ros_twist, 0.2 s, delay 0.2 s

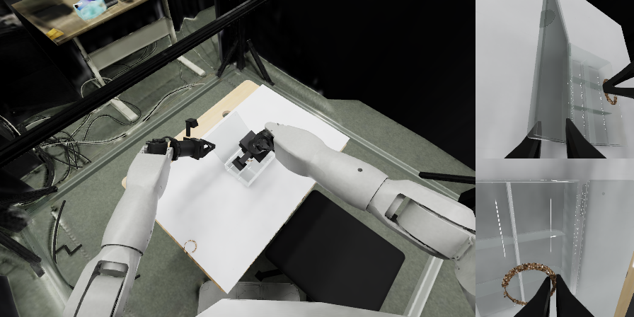R 615 39 85, 25 32 -91, 57 71 41, 5. L 625 176 104, 44 -73 -53, -51 -69 52, 21. Base. Camera 154 60 865, 48 1 -87, 3 -100 0

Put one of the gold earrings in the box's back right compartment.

right_twist: {linear: {x: 0.086, y: -0.071, z: -0.012}, angular: {x: 0.02, y: -0.03, z: -0.01}}
right_gripper: {position: 0.000}
left_twist: {linear: {x: 0.000, y: 0.000, z: 0.000}, angular: {x: 0.00, y: 0.00, z: 0.00}}
left_gripper: {position: 0.021}
cmd_vel: {linear: {x: 0.000, y: 0.000}, angular: {z: 0.00}}
